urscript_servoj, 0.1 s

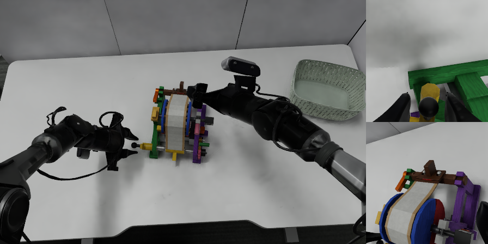R joints 32 94 -66 7 18 31, 387 -54 230, 63 45 -63, 10 -86 -50, 99. L joints -7 100 -51 -46 36 -54, 323 154 79, 18 -47 -86, 96 -9 25, 28. Camera 14 11 861, 43 0 -90, -4 -100 -2
servoj([0.5595, 1.6343, -1.1507, 0.1247, 0.3077, 0.5398]) # right
rq_move(3) # right
servoj([-0.1261, 1.7506, -0.8876, -0.8013, 0.6332, -0.9455]) # left
rq_move(182) # left

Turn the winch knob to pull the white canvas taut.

rq_move(0) # right
servoj([-0.1384, 1.7620, -0.8839, -0.8198, 0.6121, -0.9373]) # left
rq_move(184) # left
